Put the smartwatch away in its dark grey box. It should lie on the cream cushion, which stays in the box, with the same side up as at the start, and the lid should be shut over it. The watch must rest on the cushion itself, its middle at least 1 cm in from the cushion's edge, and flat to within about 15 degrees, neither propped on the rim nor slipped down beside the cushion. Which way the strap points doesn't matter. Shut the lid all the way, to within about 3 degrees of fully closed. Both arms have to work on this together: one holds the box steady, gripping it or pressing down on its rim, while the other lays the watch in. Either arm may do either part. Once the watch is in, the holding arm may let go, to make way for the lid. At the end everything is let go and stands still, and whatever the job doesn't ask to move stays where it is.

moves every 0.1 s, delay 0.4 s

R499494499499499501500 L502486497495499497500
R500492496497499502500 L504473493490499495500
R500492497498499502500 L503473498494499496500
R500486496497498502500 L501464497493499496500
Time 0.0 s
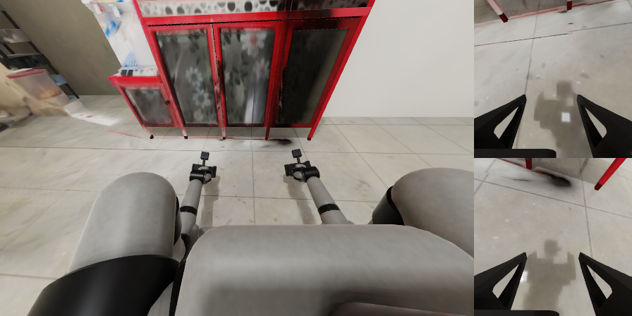C546 R584658382514567573598479501089e574604265 L448659382491567573599517497089e456604266

R499477495496498503500 L504457490488498493500
R499460497497498503500 L506442494488498492500
R501451497497498504500 L506437498489498493500
R503445499497498503500 L508440500494500495500
R502445499497498503500 L507441502
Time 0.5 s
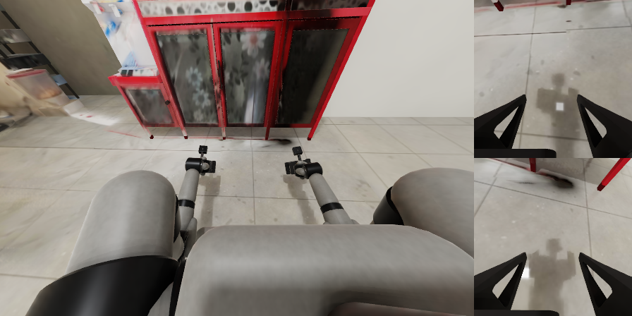C546 R583652381509570571598482504089e576603265 L450647378495578562600508498089e455602269

R499447498497497503500 L504444502502501500500
R501469498 L497465498499500502500
R502467497497499501500 L494463499500501502500
R501477496497500501500 L499475497497499501500
R502465497497499502500 L500464498501501501500
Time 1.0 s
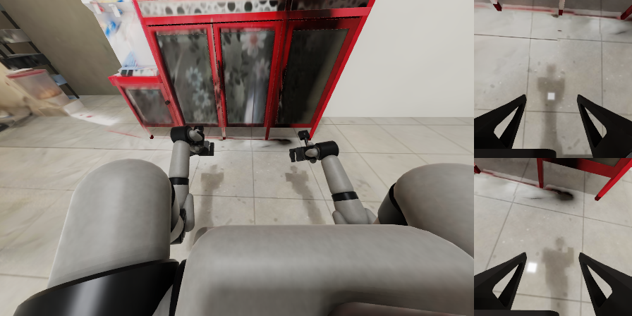C546 R581627380501574568599489510089e581599268 L454618378503584553600498498089e453595279

R502473498 L502471497498499501500
R503463498498499502500 L502463499501502500500
R502474497 L500475497498500500500
R504487497 L501485496495498500500
R502473497498500501500 L500473498499500501500
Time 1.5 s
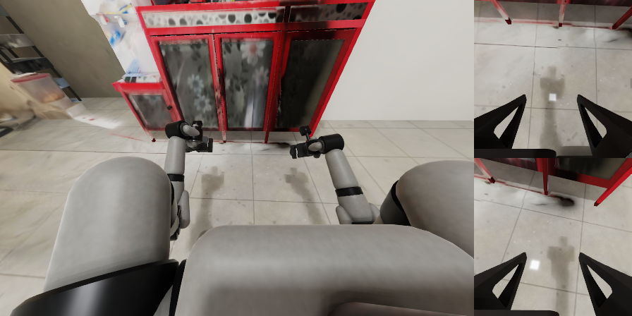C546 R580624380497575566599492513089e583598270 L453614378501584554600500498089e450593281

R502481494496500501500 L502476496497499501500
R500467496497499502500 L503463499501502500500
R501474498 L502472497497499501500
R502464497497499502500 L502464499500502500500
R502474497 L501473498498500501500
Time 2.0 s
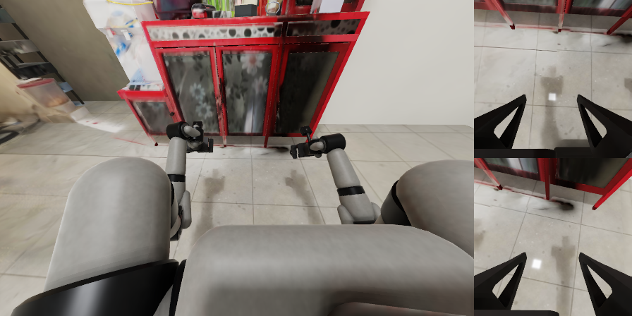C546 R580624380495576565599495514089e584597270 L453615378501584554600499499089e451594281

R504485499 L501483496496499501500
R502474498498500501500e508464500 L500472498499500501500
R503480494497500501500e508466498 L503476496497500501500
R498466493497495498500 L502464498501502500500
R498476494497495497500 L502473496497499501500
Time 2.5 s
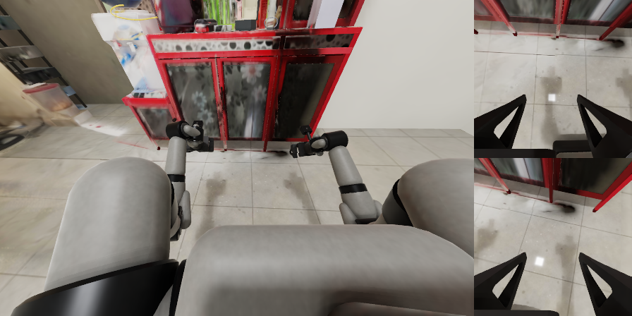C546 R579623380491577563599498517089e585596271 L454614378502583555600499498089e451594281

R494464493497493497500 L503464499501502500500
R495473494498495498500 L501475497498500501500
R499484497 L503485496495498501500
R495474494498495498500 L502474498498500500500
R497482490496496498500 L503477495496500500500
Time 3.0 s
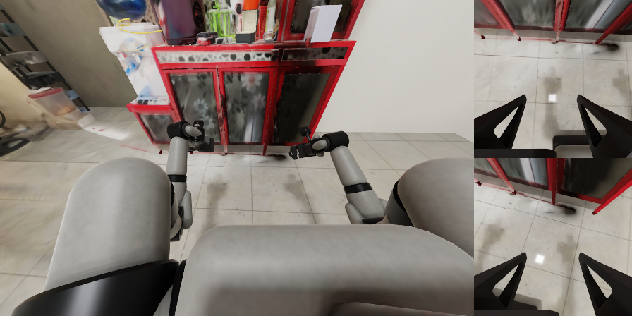C546 R578625378488579560598499521089e589594271 L455613378502583556600499498089e452594280

R496466491497493497500 L501463498501502501500
R495474494498495498500 L499472498499500502500
R500483498 L500483497496499502500
R495474494498495498500e512459500 L501474497498500501500
R496482491496495498500e511460499 L503475497497499500500
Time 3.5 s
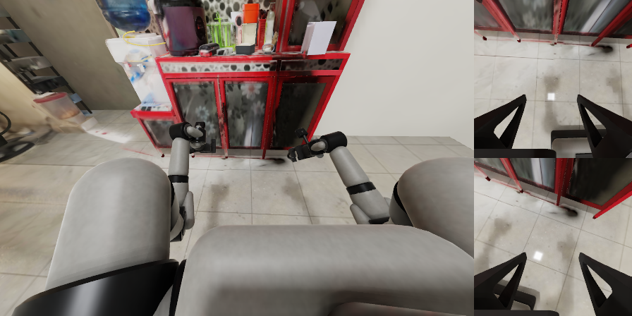C546 R575626376485581557595497530089e592591270 L457615378503584555600498498089e453595281

R498464493497493496500 L502462499501501500500
R500471497499496497500 L501472497497499501500
R496461494498493497500 L501463499501502501500
R496475493498495498500 L500473498499500501500
R501486496 L501484496496498501500
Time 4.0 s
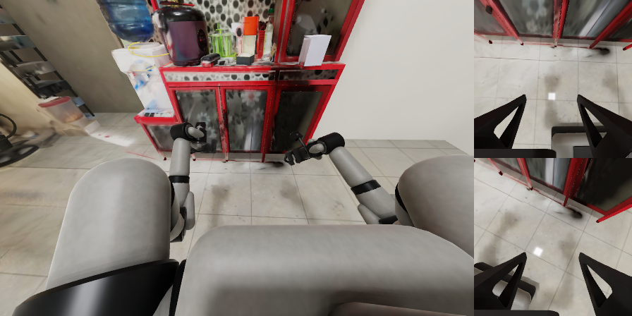C546 R570628374481583553592496540089e596588270 L457616378502584554600498498089e454595280

R497474494498496498500 L501473498499500501500
R497480492496496498500 L502476496496500501500
R495465492497493497500e511452504 L502464498500502501500
R497472496499495498500 L502472497497499501500
R497462494498494497500 L500463499501501501500
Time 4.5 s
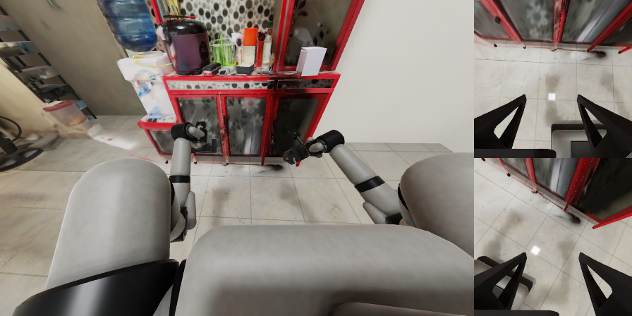C546 R568626374479583552588493547089e599585271 L457615378502583555600499499089e454595281

R497472495498495497500 L501472498498500501500
R501485497499498498500 L501483496495498501500
R498473495499495498500 L500473497498500501500
R498480492497496498500 L503475496497500501500
R495464493497493497500 L503463499501501501500
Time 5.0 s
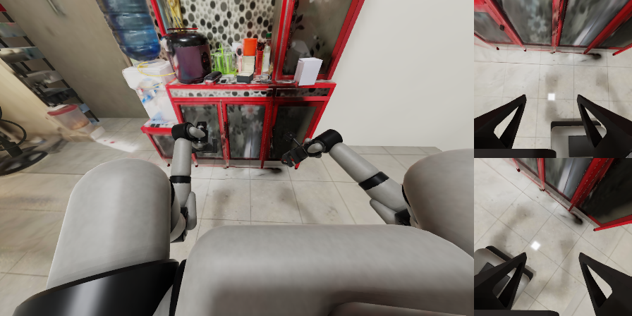C546 R564627370476586546582493557089e602580272 L459615378503583556600498498089e455595280

R498471496498496497500 L501471497497499502500
R497461495498494496500 L501463499501501501500
R498474495498496497500 L502473497498500501500
R501485497 L502484496495499501500
R498472496499495498500 L502474497498500501500
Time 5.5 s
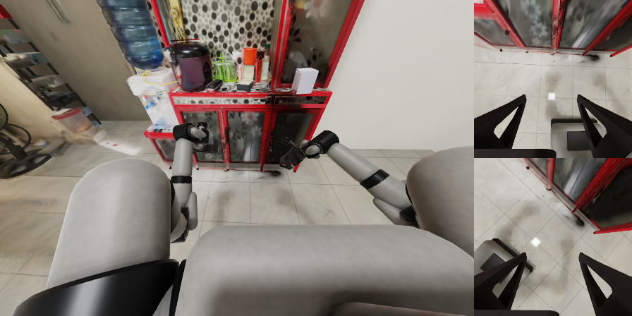C546 R561628368474587541576492564089e604576273 L459616378502583555600499498089e455596280

R497479493498495498500 L502476496496499501500
R494463494498493497500 L501462499501501501500
R498472496499496498500 L501471497496499501500
R496461495498494497500 L502463499501502500500
R498474495498496497500 L501473497498500501500
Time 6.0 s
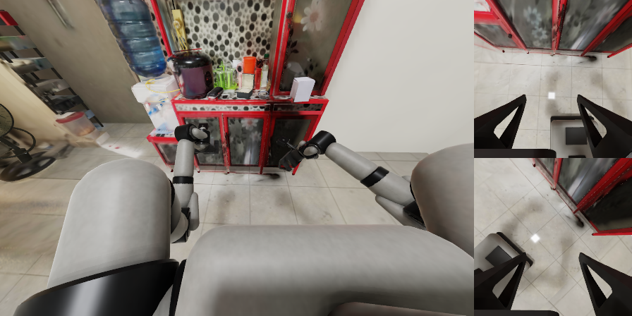C546 R558630366474589537570492570089e605573275 L460617378502584555600499499089e456596280

R501485498 L501483496495498502500
R498472496499495498500 L501473498498500501500
R497479492497495498500 L504475496496500500500
R493462494498493497500 L502463498501501500500
R497470498499496498500 L500471496497499502500
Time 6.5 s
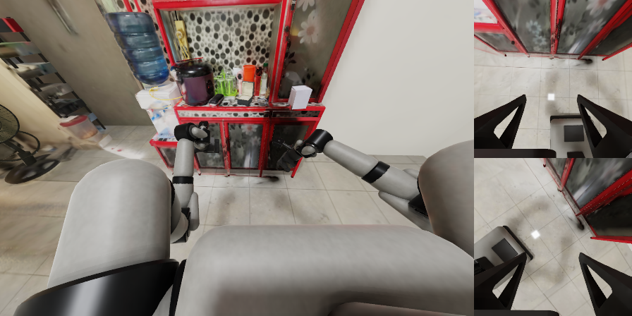C546 R554629364473591532563491577089e605569277 L461615378503583556600498498089e456596280

R495461496499493497466 L501463499501501501460
R498474495498495498466 L500474497498500501460
R502485498499499499479 L501484496495498501469
R499472497499496498500 L501473498498500501490
R498478494498496498500 L503476496496500501500
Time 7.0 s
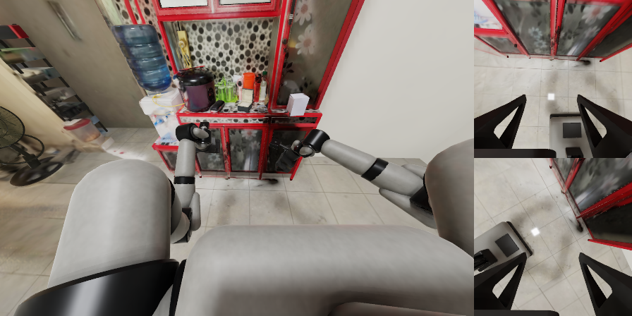C546 R551629362473592528555491583083e605566278 L462616378502583556600498498082e458596280

R494462496498493497500 L503463498501502501500
R496472497499495498500 L502471496497499502500
R494461496499493497500 L502463499501501501500
R498474496498496498500 L501474497498500501500
R501485499 L502484496495499501500
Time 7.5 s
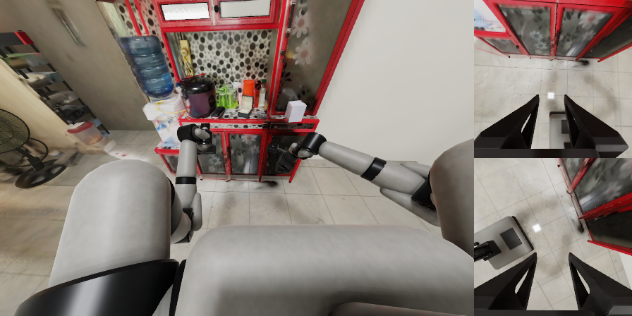C546 R549632359473594523547492588054e605564279 L462617378502584555600498498043e458597280

R497476497499496497500 L506478490502503500500
R491462490497491496500 L512466485510508498500
R487456492498488496500 L513469482515511498500
R491462496499489496500 L511485482514510498500
R497482495498494496500 L506499487507506499500e490507474
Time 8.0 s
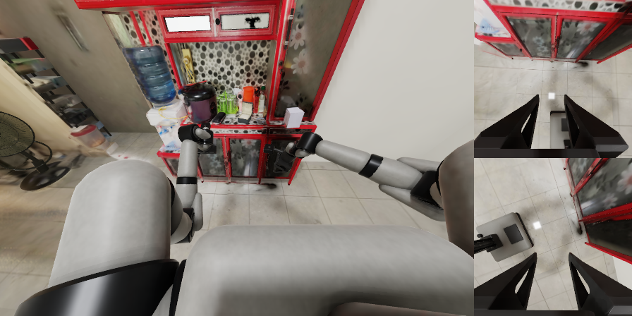C546 R546632359474594520539492592054e604562281 L462617378501583555600499499043e459597280

R495489493498493496500 L508503487508507498500e490506470
R493489492497491496500 L511500488513508497500
R495489496498494498500 L508505487508507499500
R493490499500494498500 L506509487506506500500
R493496495499493497500 L508501490510507499500
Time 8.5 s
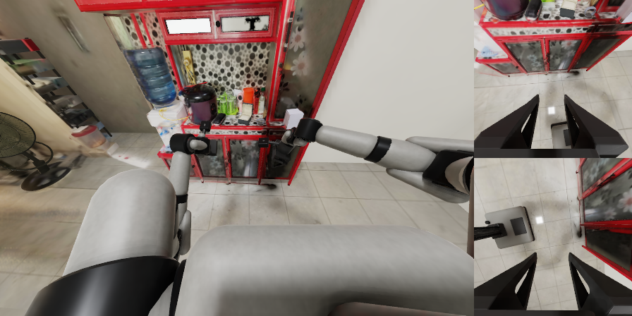C546 R540618355475596512523494597054e604551285 L468607372513570570599498485043e451601268

R491499493497492498500 L508502488509507499500
R496498499499496499500 L502506491504503500500
R500500500500498498500 L502502493504503500500
R499502497499497498500 L503500494505504499500
R496501496498496498500 L504502493506504499500
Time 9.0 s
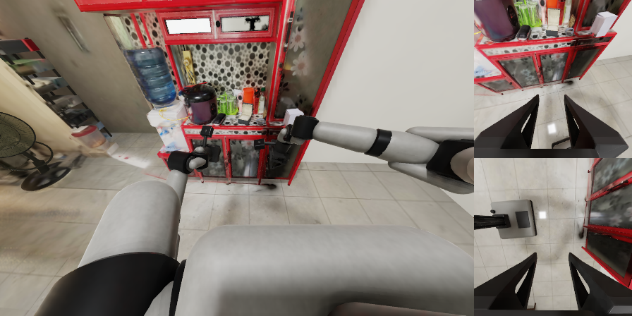C546 R536615351479598504508497600054e602545287 L473606367526553581596497471043e444603253

R497500498499496498500 L505503492506504500500
R497501498499496498500 L505503492505504500500e487490484
R499501499499497498500 L503502494503503500500e486489490
L500503497
R502501501 L499502499
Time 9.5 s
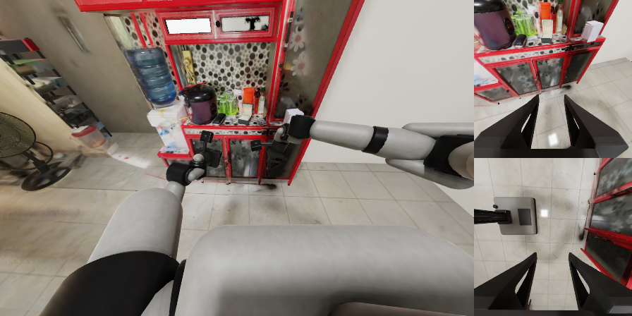C546 R534614349481598502502499600054e601544289 L475606364532545584594498466043e442603245

R503502500 L499502499
R503502500
R502501500 L500502499
R502501500
R502501500
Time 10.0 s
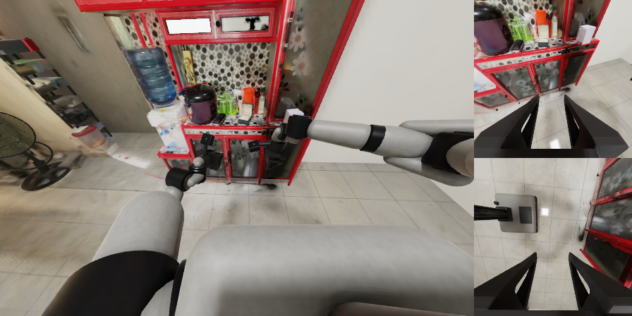C546 R532614349483598500497499600054e600543290 L477606362535540585592500461043e438601242

R502501500
R502501500
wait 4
B505500501
B510500501
B515499500
B518499500
B519499500
B519499500
B519499500
B519498500
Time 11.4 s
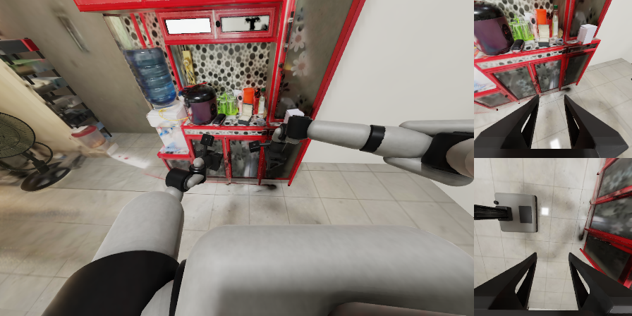C546 R533615349483599500497500600054e600543290 L476607362535540585592500462043e438601242

B519498500
B519498500
B519498500
B519499500
B519499500
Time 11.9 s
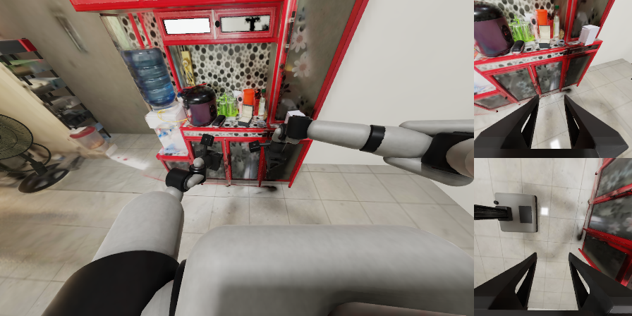C546 R533615349483599500497500600054e600543290 L476607362535540585592500462043e438601242

B519499500
B519498500
B519498500
B519498500
B519498500
